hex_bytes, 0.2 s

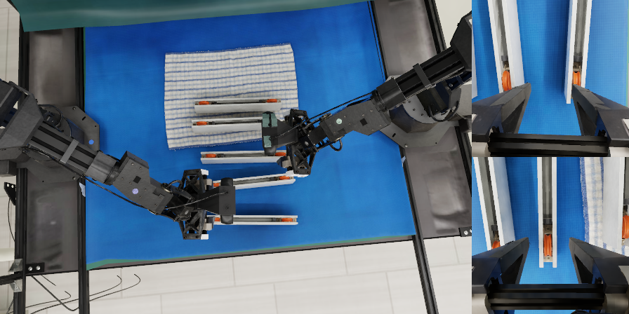R 103 881 208, -40 92 -1, -2 0 100, 43. L -65 874 71, 39 92 1, 2 1 -100, 44. Camera 959, -1 98 21, 100 1 0

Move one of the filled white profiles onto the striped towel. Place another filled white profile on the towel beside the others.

7F080C8107FB7E77FF4168188CA85180080080041C
